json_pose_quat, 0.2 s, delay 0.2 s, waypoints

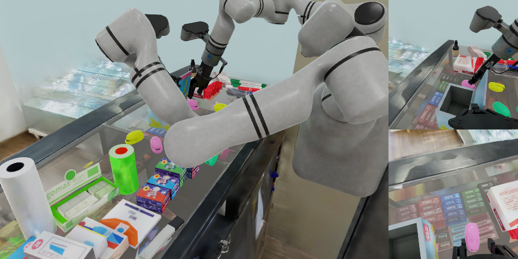R 454 -119 63, 41 -10 -91, -25 -97 -1, 43. L 438 61 154, 26 -76 -59, -95 -31 -1, 0. Camera 9 683 463, 42 -75 -51, -87 -49 0
{"right": {"position": [0.454, -0.119, 0.063], "rotation": [0.025, 0.968, -0.125, 0.216], "gripper": 0.043}, "left": {"position": [0.438, 0.061, 0.154], "rotation": [0.261, 0.721, -0.525, 0.370], "gripper": 0.000}}

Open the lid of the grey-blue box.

{"right": {"position": [0.454, -0.119, 0.062], "gripper": 0.042}, "left": {"position": [0.429, 0.061, 0.152], "rotation": [0.264, 0.721, -0.525, 0.369]}}
